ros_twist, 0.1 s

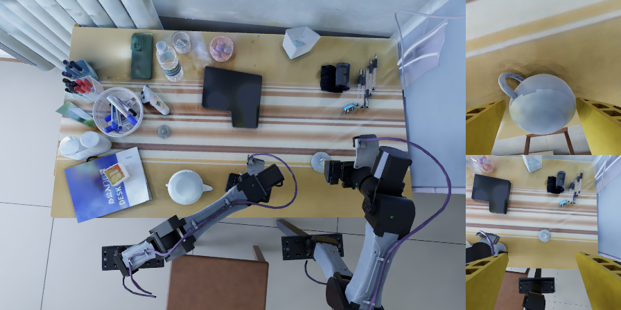R 269 -354 302, 46 1 -89, 0 -100 -1, 93. L 217 -98 30, 3 -2 -100, -29 -96 1, 93. Camera 225 -36 1173, 9 -1 -100, -5 -100 1

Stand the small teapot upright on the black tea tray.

right_twist: {linear: {x: 0.000, y: 0.000, z: 0.000}, angular: {x: 0.00, y: 0.00, z: 0.00}}
right_gripper: {position: 0.093}
left_twist: {linear: {x: -0.003, y: 0.004, z: -0.003}, angular: {x: 0.00, y: 0.00, z: 0.00}}
left_gripper: {position: 0.093}
